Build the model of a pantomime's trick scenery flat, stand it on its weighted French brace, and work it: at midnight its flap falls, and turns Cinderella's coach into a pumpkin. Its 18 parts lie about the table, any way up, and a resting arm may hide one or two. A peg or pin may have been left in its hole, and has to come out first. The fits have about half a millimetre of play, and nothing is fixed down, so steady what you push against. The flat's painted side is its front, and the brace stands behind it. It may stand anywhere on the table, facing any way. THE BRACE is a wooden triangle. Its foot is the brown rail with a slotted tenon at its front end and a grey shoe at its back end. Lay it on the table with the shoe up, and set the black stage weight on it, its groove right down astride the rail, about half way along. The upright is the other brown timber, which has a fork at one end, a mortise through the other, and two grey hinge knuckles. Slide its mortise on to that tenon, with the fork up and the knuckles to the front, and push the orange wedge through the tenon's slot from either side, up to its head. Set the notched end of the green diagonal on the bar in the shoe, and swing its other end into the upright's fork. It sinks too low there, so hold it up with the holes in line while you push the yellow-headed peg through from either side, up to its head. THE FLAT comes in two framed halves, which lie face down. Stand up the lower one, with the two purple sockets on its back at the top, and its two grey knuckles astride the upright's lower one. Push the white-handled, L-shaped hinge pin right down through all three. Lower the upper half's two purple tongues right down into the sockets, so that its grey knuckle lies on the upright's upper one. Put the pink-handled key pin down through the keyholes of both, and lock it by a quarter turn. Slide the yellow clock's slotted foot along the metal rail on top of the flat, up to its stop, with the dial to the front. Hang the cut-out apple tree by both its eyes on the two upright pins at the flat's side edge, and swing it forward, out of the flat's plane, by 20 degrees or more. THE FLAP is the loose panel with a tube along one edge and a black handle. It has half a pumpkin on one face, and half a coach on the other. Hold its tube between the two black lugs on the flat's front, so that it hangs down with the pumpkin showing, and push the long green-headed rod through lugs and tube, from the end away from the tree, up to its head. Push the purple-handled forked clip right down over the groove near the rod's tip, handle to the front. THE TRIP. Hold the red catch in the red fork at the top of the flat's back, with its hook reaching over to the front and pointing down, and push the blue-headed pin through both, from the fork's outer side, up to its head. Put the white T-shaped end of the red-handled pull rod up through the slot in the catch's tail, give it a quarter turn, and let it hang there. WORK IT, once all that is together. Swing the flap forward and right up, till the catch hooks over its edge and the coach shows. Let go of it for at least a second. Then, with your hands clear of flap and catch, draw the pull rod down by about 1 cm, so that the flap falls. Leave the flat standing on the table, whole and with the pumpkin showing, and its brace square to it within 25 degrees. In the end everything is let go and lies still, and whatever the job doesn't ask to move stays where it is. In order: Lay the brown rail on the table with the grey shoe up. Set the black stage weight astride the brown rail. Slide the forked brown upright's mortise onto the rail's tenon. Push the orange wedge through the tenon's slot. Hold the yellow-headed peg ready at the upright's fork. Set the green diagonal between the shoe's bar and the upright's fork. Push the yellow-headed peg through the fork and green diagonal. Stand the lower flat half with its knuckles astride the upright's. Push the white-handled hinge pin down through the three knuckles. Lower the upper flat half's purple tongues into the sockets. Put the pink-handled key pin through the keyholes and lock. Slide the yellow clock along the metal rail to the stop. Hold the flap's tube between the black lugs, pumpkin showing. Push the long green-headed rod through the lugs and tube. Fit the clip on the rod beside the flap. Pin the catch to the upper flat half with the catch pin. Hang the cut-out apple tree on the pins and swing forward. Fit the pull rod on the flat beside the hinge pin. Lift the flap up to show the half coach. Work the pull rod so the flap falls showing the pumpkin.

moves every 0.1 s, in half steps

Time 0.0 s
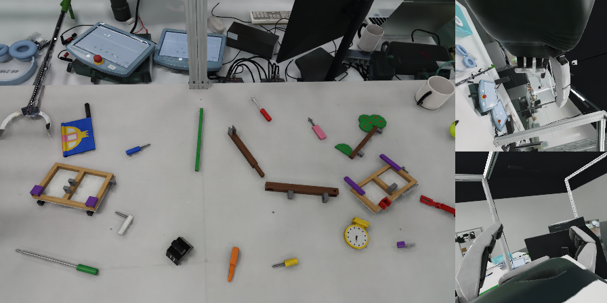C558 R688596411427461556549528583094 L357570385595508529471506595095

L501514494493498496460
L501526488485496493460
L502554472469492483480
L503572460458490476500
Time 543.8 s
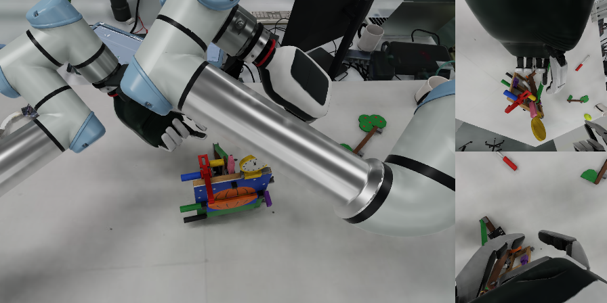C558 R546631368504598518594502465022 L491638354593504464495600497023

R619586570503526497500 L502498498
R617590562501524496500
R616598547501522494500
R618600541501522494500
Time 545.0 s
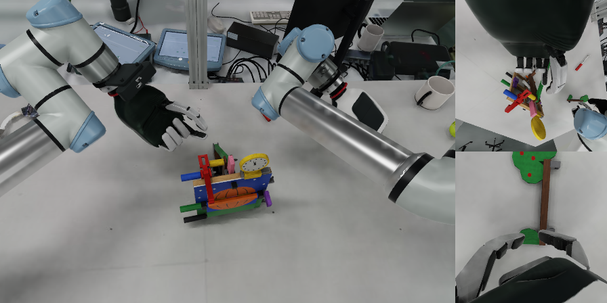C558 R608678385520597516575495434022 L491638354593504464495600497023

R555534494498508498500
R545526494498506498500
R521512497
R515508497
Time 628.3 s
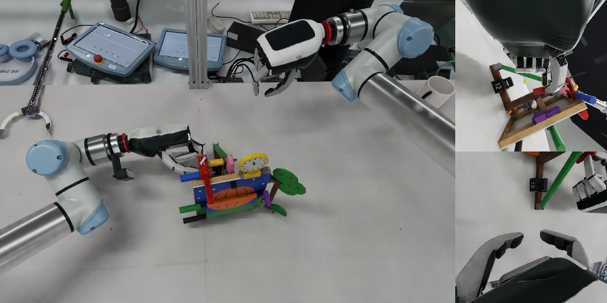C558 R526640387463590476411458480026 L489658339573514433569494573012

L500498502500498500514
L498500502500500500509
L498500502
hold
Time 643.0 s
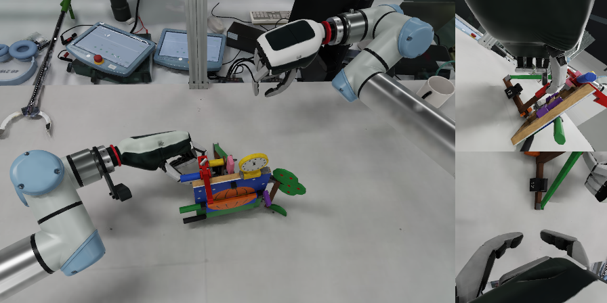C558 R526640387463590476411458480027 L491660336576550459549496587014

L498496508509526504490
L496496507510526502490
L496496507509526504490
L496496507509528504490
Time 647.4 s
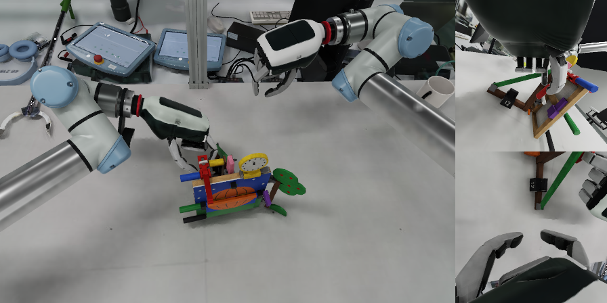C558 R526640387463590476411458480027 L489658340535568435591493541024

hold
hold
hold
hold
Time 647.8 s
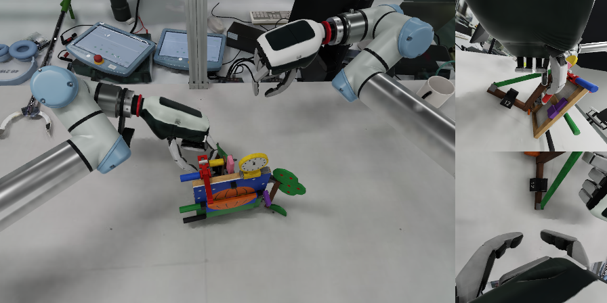C558 R526640387463590476411458480027 L489658340535568435591493541024

hold
hold
hold
hold
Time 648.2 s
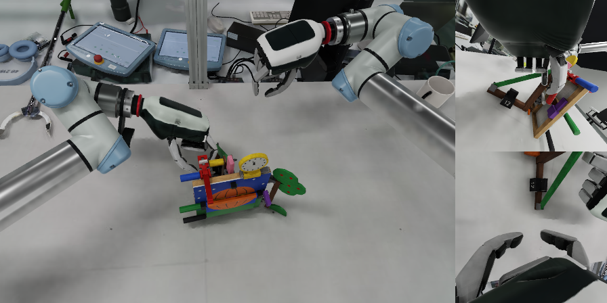C558 R526640387463590476411458480027 L489658340535568435591493541024

hold
hold
hold
hold
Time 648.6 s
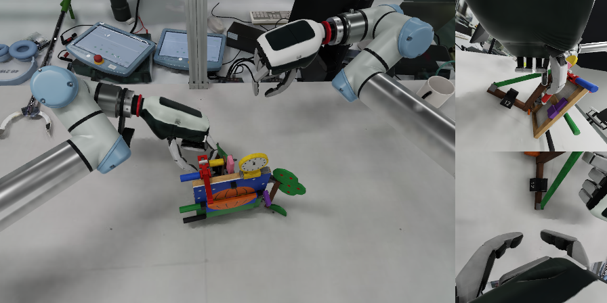C558 R526640387463590476411458480027 L489658340535568435591493541024

L494490509
L490482518
L485468529
L484460535
L492450533499496496500
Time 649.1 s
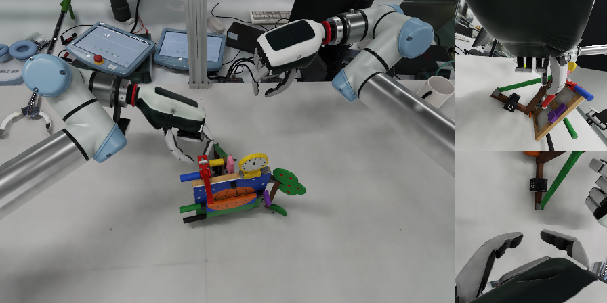C558 R526640387463590476411458480027 L486654344534568435591493541024

L504446530497494493500
L529430519492484490500
L540418513487478487500
L558412505468466489500
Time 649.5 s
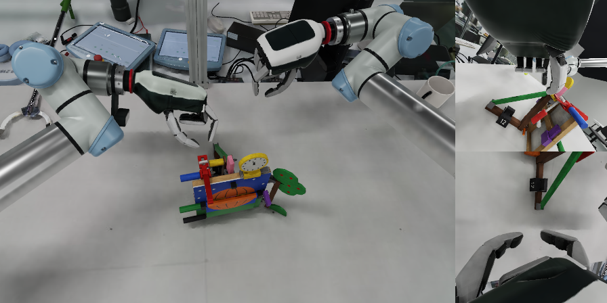C558 R526640387463590476411458480027 L491640348546561436585491552024

L562426500453462491500
L566438501435456496500
L562446506431456497500
L556456515427452496500
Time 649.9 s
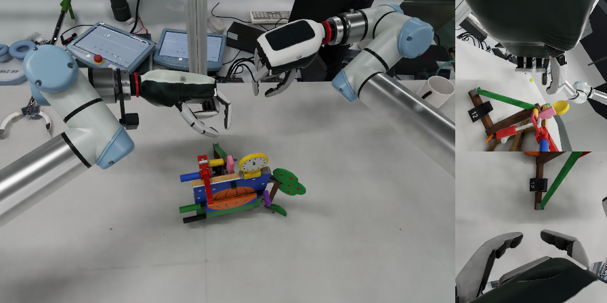C558 R526640387463590476411458480027 L502629349566533433567513573024

L555458521429452496500
L543470528431448495500
L536478533433448495500
L524494530439452496500
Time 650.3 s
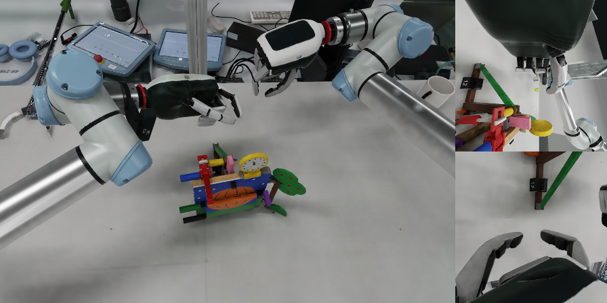C558 R526640387463590476411458480027 L509624355586504450543546578024

L518506529445458500500
L512516521455466500500
L509520514463472502500
L506516508475480501500
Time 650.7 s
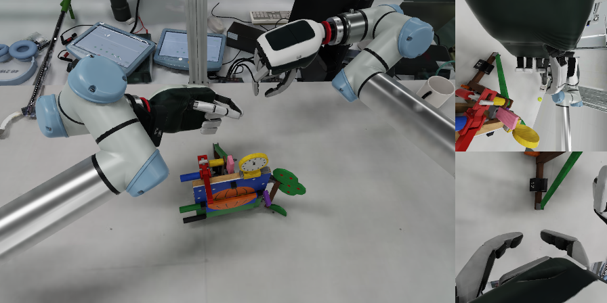C558 R526640387463590476411458480027 L511627359595494470527567569024

L505512505484488500500
L502506502492494500500
hold
L503500497
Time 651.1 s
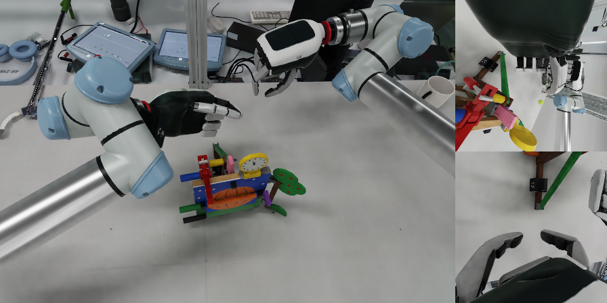C558 R526640387463590476411458480027 L510628360596492474523571567024

L505498497
L505498497
L502498498
hold
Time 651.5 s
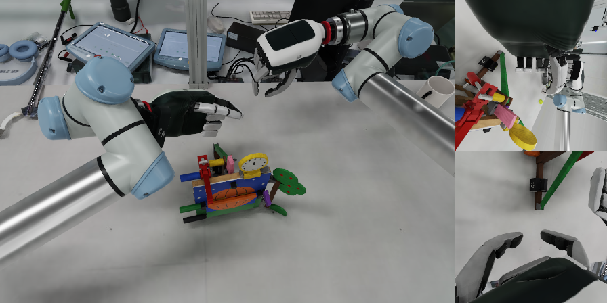C558 R526640387463590476411458480027 L511628359596492474524571567024

hold
hold
hold
hold
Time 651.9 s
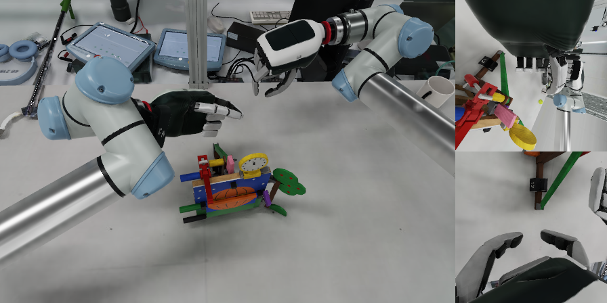C558 R526640387463590476411458480027 L511628359596492474524571567024

hold
hold
hold
hold
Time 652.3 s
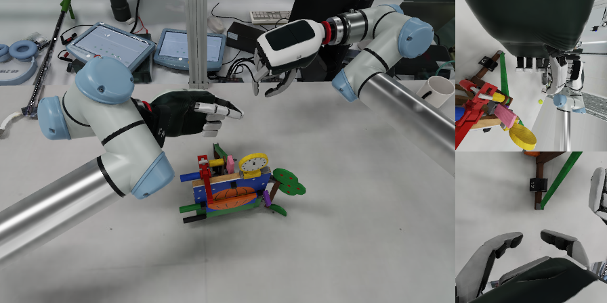C558 R526640387463590476411458480027 L511628359596492474524571567024

hold
hold
hold
hold
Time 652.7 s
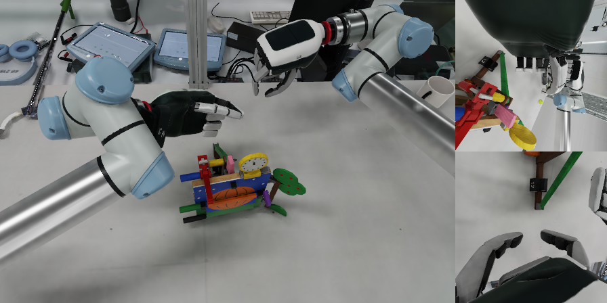C558 R526640387463590476411458480027 L511628359596492474524571567024

hold
hold
hold
hold
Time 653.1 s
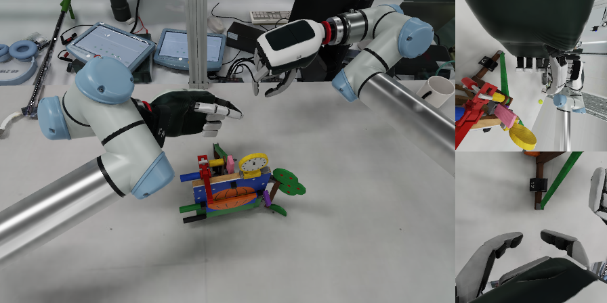C558 R526640387463590476411458480027 L511628359596492474524571567024

hold
hold
hold
hold
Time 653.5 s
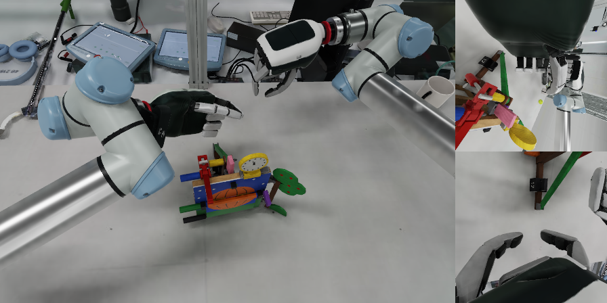C558 R526640387463590476411458480027 L511628359596492474524571567024

hold
hold
hold
hold
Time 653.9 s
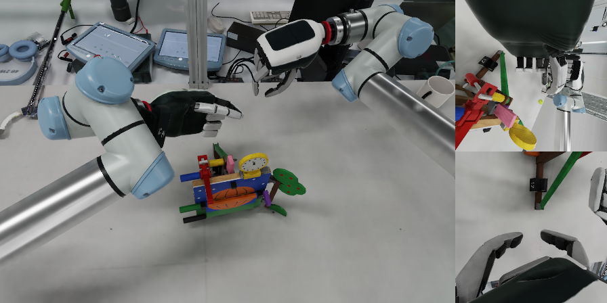C558 R526640387463590476411458480027 L511628359596492474524571567024

hold
hold
hold
hold
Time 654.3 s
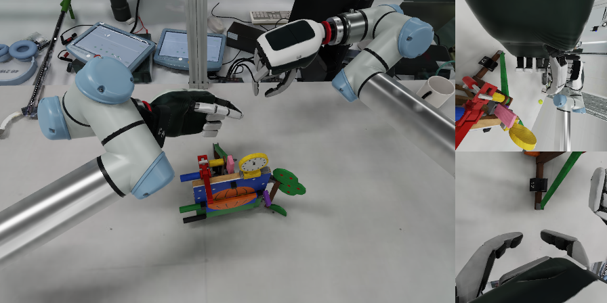C558 R526640387463590476411458480027 L511628359596492474524571567024

hold
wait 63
L506488508504498491500
L512476517506496483500
L519448527510490463500
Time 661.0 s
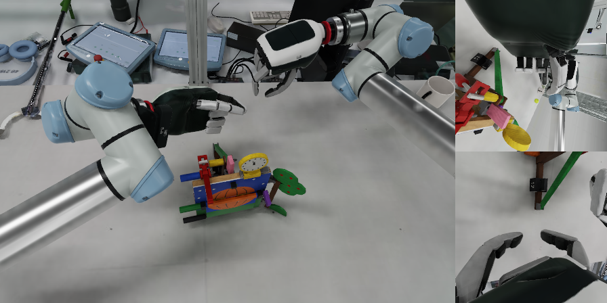C558 R526640387463590476411458480027 L513624361596485475528567569025

L519428533511488453500
L510408527509486441500
L499402520508488438500
L475394509503490431500
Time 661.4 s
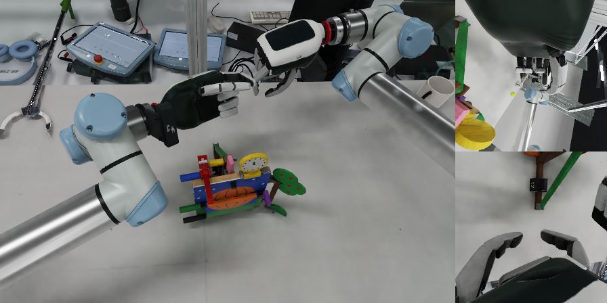C558 R526640387463590476411458480028 L515607366586453481544549575025

L461384501503492425500
L434386491497496421500
L421392486495498421500
L402408482493502424500
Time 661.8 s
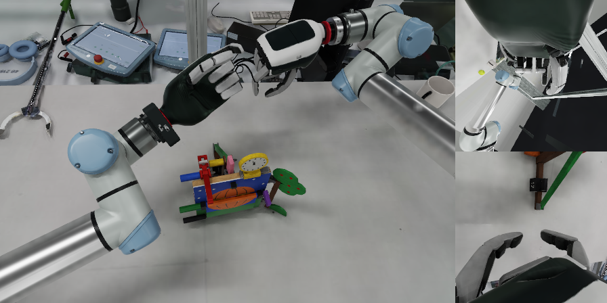C558 R526640387463590476411458480028 L503586365553417484560523576025

L392420479491504424500
L376440478490506426500
L371452479488508426500
L363472481488510427500
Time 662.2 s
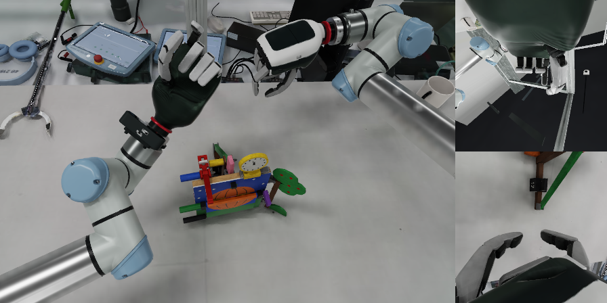C558 R526640387463590476411458480028 L481574361508401488568497573025

L360484483488514427500
L358506486487514429500
L361518489485516429500
L363536491485518431500
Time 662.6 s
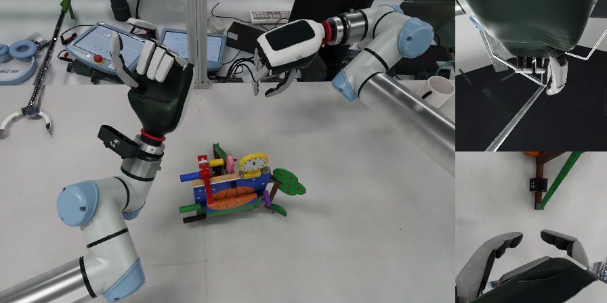C558 R526640387463590476411458480028 L456575358462407498567471568025

L366546494485518431500
L371566497487518431500
L377576499485520431500
L389592501487522431500
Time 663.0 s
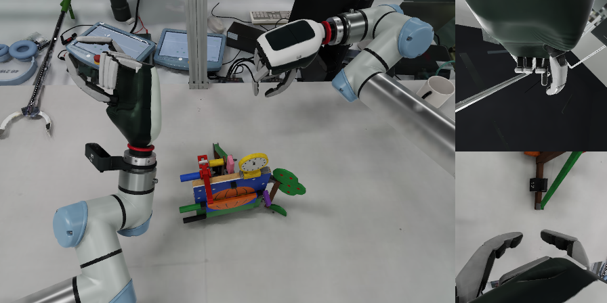C558 R526640387463590476411458480028 L435584358430429510559451564025

L397598503485522431500
L411612504487522431500
L417620504485524431500
L436628504487524431500
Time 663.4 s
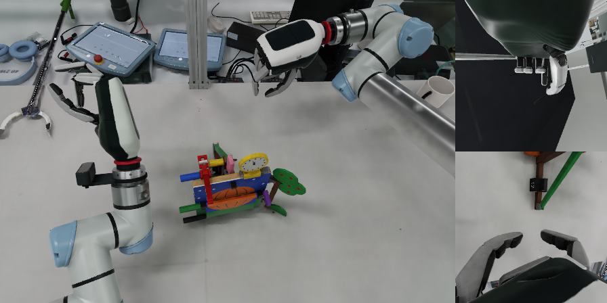C558 R526640387463590476411458480028 L418603358410467527542434562025

L446632504485524431500
L465636502487524431500
L475640501487526431500
L495640497487526429500
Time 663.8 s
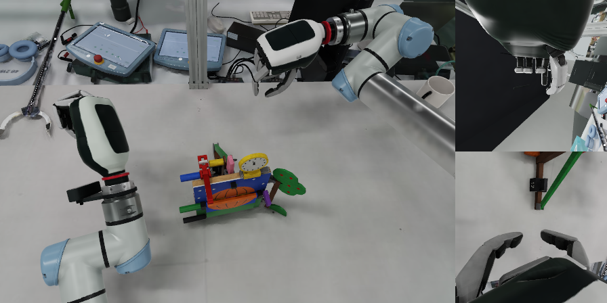C558 R526640387463590476411458480028 L410631359412517544517424563025

L505640495485526431500
L525636487485526429500
L537634484485526429500
L555626476484526427500
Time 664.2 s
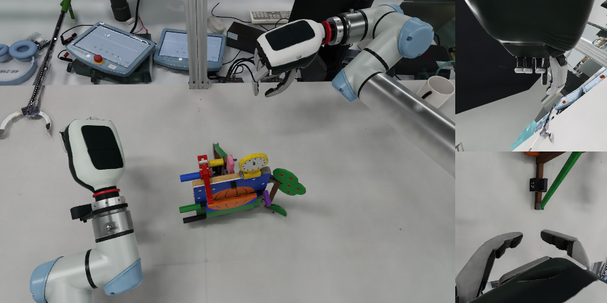C558 R526640387463590476411458480028 L415656357437557554494428569025

L562620471483526429500
L579604460483526429500
L586596456483526429500
L596580446481526428500
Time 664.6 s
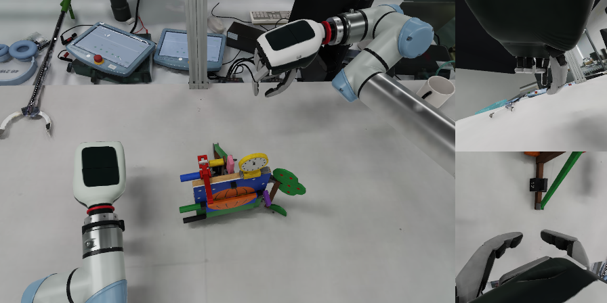C558 R526640387463590476411458480028 L430675350479582553476443579025

L600572439481526428500
L605552427481524430500
L608540424481524430500
L605520417479524432500
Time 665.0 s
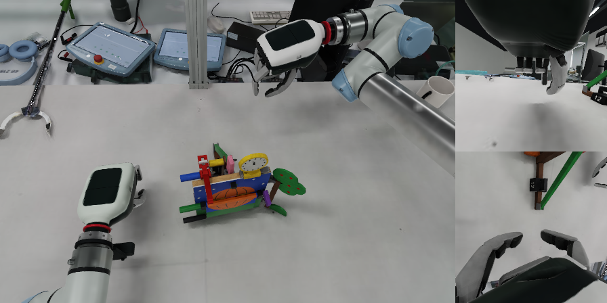C558 R526640387463590476411458480028 L450684337526587542468466589025

L606508413479524432500
L592494412479522438500
L580486418482520445500
L558482433485516458500
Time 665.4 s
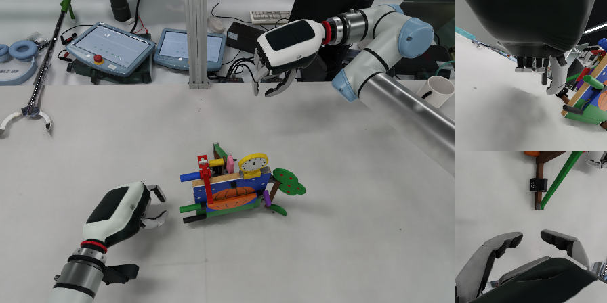C558 R526640387463590476411458480028 L466682322563574526473490596025

L548480443487514466500
L529486462491508477500
L519488471493506484500
L507496487498502491500
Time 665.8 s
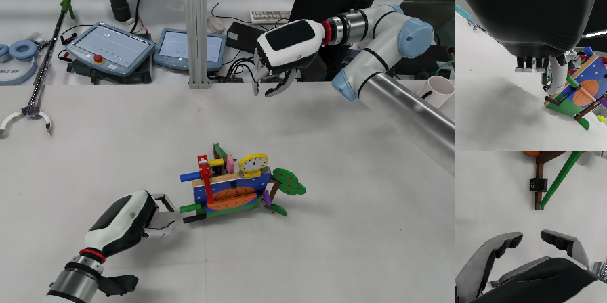C558 R526640387463590476411458480028 L472680315573565519477498597025

L502498492
hold
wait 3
L506510501
L516518500498500502500
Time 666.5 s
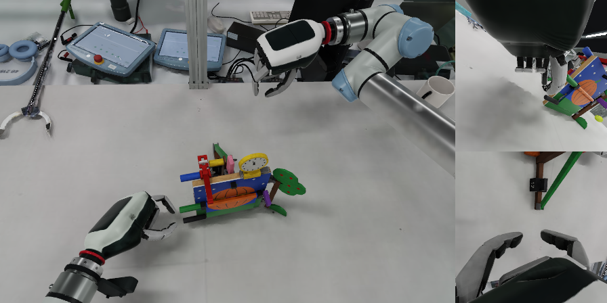C558 R526640387463590476411458480028 L473680315575564518477499597025

L526526502
L528526502
L526526504
L523520505
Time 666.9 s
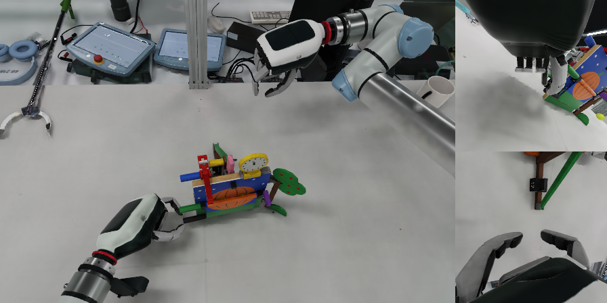C558 R526640387463590476411458480028 L477685315574565518477500597025

L516514504
L512510503
L506506501500500500494
L505506503500500500494
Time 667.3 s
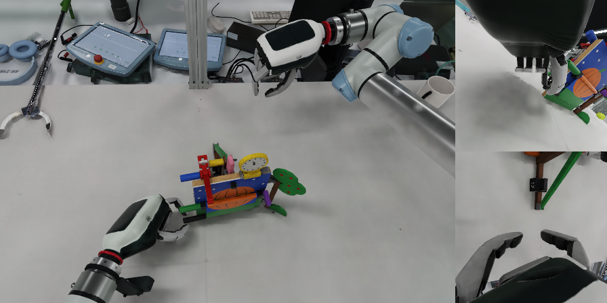C558 R526640387463590476411458480028 L479686316574565518477500597025

L503504503500500500492
L505504505500500500493
L503502505
hold
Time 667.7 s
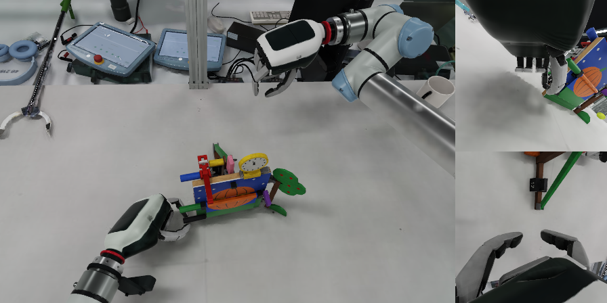C558 R526640387463590476411458480028 L480687316574565518477500597019

hold
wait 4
L501500494492500498500
L502498490486500497500
L502496480475500492500
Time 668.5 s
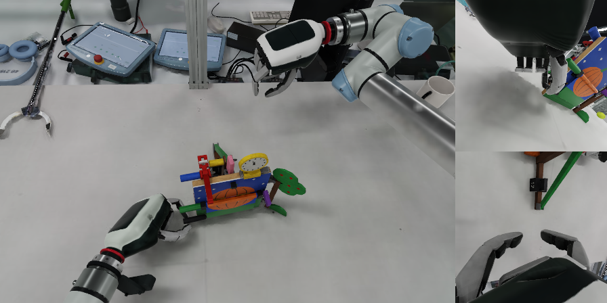C558 R526640387463590476411458480028 L481687315575564514477506597019

L503498476467500491500
L505496470459500489500
L507494471458500488500
L505490470456498486500
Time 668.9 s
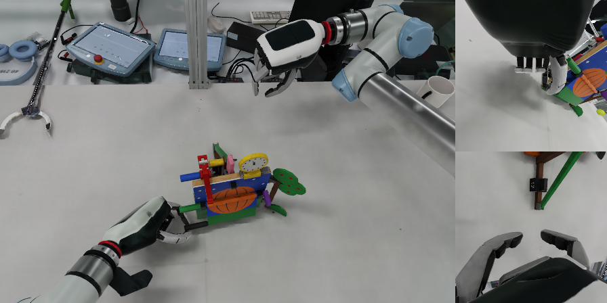C558 R526640387463590476411458480028 L482686310580560498479531593019

L504488472456496484500
L504484472457494482500
L504484474459494480500
L504482474460492479500
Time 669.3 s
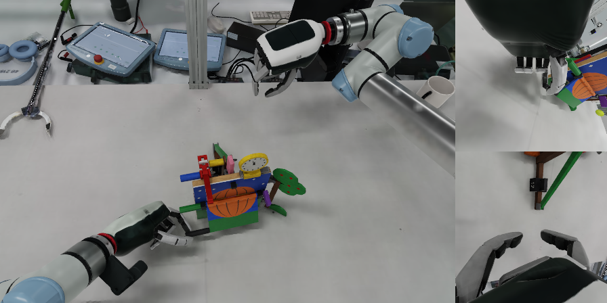C558 R526640387463590476411458480028 L483683305587548486481557580019

L503482476460492479500
L505478477459492480500
L502478480458494484500
L502474480458494486500
